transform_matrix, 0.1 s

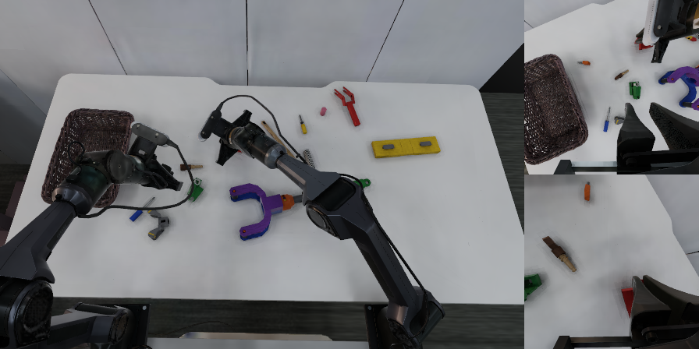R 496 90 49, 50 31 -81, 82 -48 32, 9. L 326 229 173, 38 -18 -91, -43 -90 0, 33. Camera -9 15 903, 41 -3 -91, -1 -100 3
right matrix: 0.293 0.817 0.497 0.496 0.819 -0.483 0.309 0.090 0.493 0.317 -0.811 0.049; gripper: 0.009
left matrix: 0.816 -0.433 0.383 0.326 -0.392 -0.902 -0.184 0.229 0.425 0.000 -0.905 0.173; gripper: 0.033

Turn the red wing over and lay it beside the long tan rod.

right matrix: 0.305 0.818 0.487 0.494 0.821 -0.485 0.300 0.088 0.482 0.309 -0.820 0.040; gripper: 0.000
left matrix: 0.816 -0.433 0.384 0.326 -0.392 -0.901 -0.184 0.229 0.425 0.000 -0.905 0.173
